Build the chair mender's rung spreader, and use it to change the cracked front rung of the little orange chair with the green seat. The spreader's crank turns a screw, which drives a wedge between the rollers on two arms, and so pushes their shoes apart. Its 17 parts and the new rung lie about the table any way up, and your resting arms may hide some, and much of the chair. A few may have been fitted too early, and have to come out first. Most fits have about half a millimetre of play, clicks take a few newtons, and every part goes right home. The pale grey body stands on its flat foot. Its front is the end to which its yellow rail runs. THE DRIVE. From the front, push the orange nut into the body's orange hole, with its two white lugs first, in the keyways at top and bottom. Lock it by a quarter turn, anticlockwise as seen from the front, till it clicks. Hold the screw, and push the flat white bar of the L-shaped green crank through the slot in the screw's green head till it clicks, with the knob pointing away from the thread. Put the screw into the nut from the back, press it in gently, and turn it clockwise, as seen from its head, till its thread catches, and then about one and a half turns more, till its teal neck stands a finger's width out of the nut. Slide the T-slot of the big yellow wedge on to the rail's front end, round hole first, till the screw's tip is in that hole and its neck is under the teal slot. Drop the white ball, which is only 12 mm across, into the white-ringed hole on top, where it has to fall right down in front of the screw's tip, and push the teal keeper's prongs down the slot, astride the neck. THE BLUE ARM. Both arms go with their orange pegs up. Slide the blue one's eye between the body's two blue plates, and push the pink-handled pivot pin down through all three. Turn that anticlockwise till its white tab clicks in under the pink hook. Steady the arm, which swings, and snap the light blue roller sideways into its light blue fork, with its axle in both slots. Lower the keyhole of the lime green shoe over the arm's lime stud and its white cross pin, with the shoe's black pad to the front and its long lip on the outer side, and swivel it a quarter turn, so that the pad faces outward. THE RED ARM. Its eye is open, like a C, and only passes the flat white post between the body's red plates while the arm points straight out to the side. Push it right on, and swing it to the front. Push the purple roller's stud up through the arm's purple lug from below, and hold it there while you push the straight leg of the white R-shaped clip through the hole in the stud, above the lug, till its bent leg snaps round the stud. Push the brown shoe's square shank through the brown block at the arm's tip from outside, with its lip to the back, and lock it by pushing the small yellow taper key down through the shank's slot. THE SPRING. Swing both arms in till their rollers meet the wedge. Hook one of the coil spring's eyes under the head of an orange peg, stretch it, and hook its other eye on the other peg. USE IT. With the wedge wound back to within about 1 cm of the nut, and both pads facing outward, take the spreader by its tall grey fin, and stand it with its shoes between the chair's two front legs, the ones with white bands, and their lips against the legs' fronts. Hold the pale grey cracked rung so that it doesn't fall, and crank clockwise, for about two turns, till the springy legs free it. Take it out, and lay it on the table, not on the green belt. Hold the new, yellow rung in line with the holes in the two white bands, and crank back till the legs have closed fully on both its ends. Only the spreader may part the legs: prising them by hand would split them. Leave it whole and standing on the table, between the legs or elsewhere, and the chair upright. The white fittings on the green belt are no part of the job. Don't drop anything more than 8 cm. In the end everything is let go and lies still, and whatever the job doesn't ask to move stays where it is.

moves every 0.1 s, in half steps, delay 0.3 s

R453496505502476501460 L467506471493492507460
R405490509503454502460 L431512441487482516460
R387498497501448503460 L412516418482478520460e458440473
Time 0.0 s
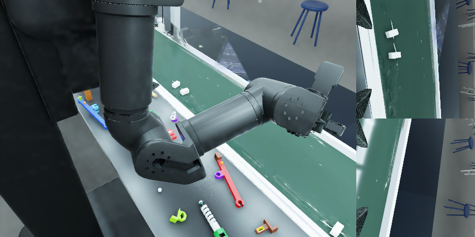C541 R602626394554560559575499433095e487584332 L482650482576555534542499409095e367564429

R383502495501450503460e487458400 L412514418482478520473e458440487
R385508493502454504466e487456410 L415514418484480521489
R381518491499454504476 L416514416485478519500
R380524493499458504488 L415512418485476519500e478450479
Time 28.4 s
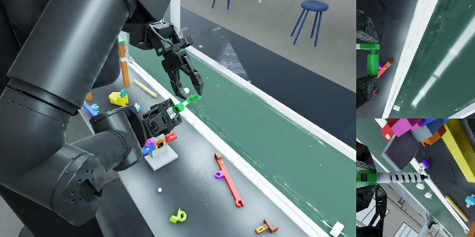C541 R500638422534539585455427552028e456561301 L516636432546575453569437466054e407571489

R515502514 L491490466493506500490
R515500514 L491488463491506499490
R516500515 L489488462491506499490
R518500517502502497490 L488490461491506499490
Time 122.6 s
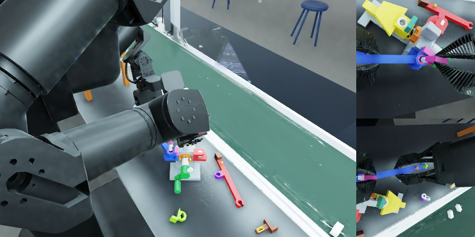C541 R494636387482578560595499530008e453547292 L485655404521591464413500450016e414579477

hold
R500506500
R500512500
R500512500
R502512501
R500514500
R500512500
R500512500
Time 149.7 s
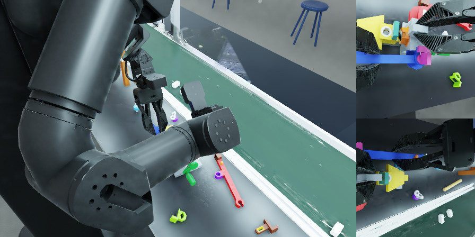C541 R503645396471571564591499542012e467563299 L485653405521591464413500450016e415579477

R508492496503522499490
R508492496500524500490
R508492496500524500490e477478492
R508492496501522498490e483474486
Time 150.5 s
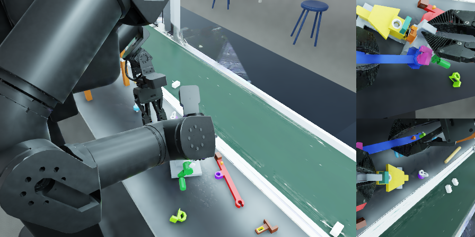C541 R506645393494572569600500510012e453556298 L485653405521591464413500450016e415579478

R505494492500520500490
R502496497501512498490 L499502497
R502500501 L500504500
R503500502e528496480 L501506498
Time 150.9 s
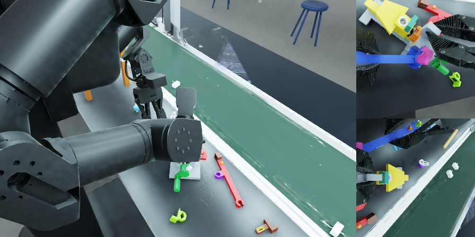C541 R507645391505572569600500492012e449552298 L485653405521591464413500450016e415579478

R505502503e534496474 L503508499e491504492
R502500504 L501506498e489504491
R502500504 L500506500
R504498505 L502504501
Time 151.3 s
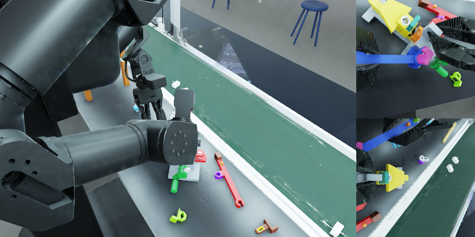C541 R507646391509572569599500487012e448551297 L485654405520591464413500450016e415579478

R504496505
R504496505
R504496505
R504496505
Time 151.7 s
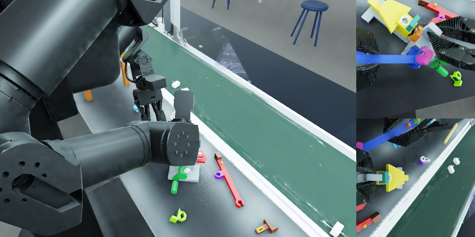C541 R506646391508572569599500488012e451551295 L485654405520591464413500451016e414580476

R504496505
R504496505
R504496505
R502498504500500500490 L500500500500500500516
Re507502497 L500500500500500500516e504498505
R499500502 L500498500500500500514
R499500502500500500514 L497472519501500498507
R499500502500500500510 L489448528
R496478481500498500508 L488448554498488489514
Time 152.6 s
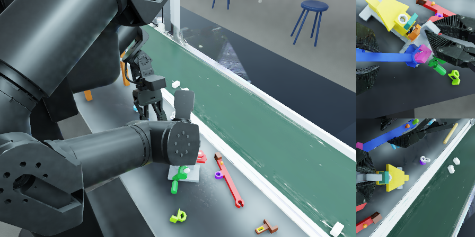C541 R506646391508572569599500488012e451551295 L485654403520590463413499451027e413579477

R493456460e498446467 L492458571494478480514
R472442470505478489512e514432454 L478478596490466475511
R452436490512458479511 L478482606486458467500
R427442505511444472509 L462494616485450478500
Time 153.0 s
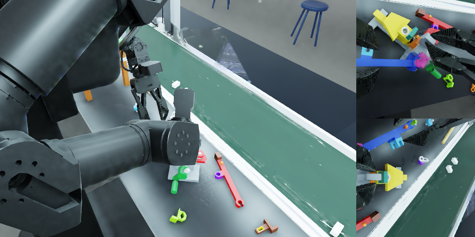C541 R506643389509571570599500488020e452548293 L484645410528588462415504447037e406574482

R417450513512438467500 L454500618483448489500
R434510514488448490500 L450502613481444500500
R456574505460464507500 L442506613479440510500
R490588527456472512500 L441506600480438523500
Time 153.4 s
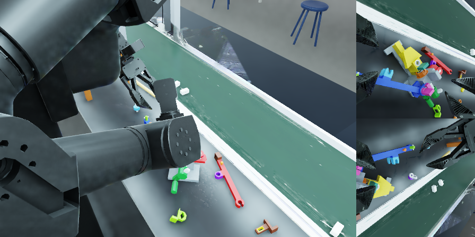C541 R497630389499564577597481517031e457539286 L482639429557574465438512423044e378555488

R505590544460474517500 L440512595482438531500
R518552538480486508500 L448520571488444540500e493480503
R520510528 L449534560494450549500e493528478
R505500503 L466544540500458555500
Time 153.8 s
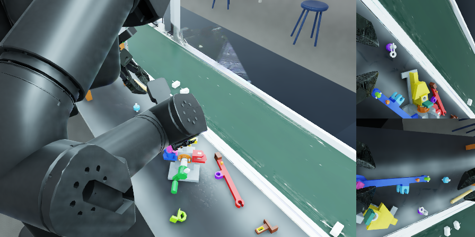C541 R488645389475581554589497545032e467549287 L472639450563575481478494403044e371539493

L479558536504468560500
L496564528502472559500
R498502496 L497570529505472561500
R498502496 L507542519503484535500
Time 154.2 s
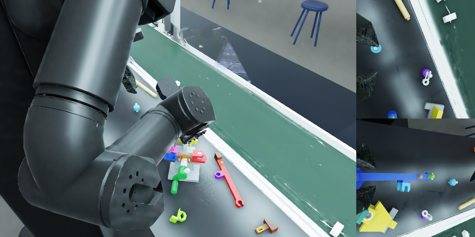C541 R490648394472583549587500549032e473559293 L460647459537593495514489402044e370543490

L513514509501498510500
L502502508
L497500501
hold
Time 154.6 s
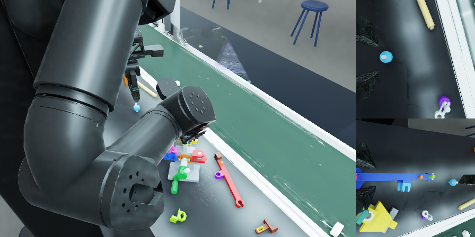C541 R490649394472583549587500549032e473559293 L457659463500600499533499406044e388570480

hold
hold
hold
hold
L501520503
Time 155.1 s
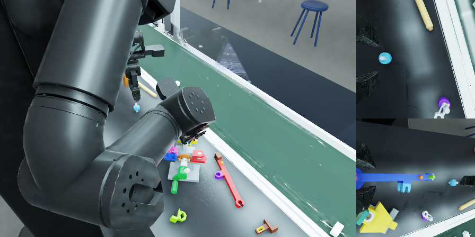C541 R490649393472583549587501549032e473559293 L457659463500600500533500405044e389570480

L499536504
L499528502
L498522499
L501524498
L501524498
L503518499
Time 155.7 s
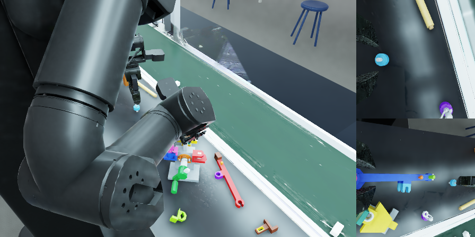C541 R490649393472583549587501549032e473558293 L457664464500600500532500405044e390571480

L503514499
L503514499
L501514498
L502514501
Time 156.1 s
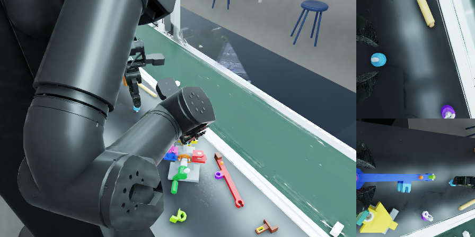C541 R490649393472583549587501549032e473558293 L457668464499600500532500405044e390572479

L503514499
L503508499
hold
L502500501498498499460
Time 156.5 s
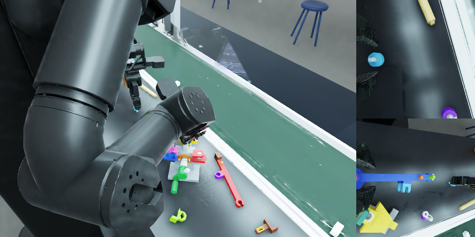C541 R490649393472583549587501549032e473558293 L457671464499600500532500405044e391572478

L502500501500498500460
L501500503500498500463
L500500500500498500475
L500500500500500500475
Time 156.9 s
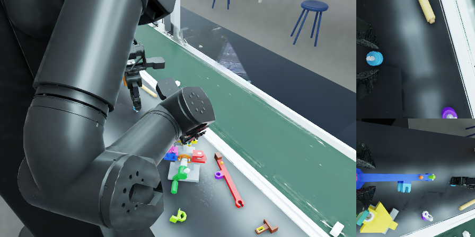C541 R490649393472583549587501549032e473559293 L457672464500600500532500405031e391572478

L498500499500500500475
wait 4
R496514509499500497494 L507472493497498501490
R492528516499500497494 L517444485493496503490
R491522518501502498495 L521454490496496499490
R495516516 L538478482491494499490
R492516516 L550488461484490502490
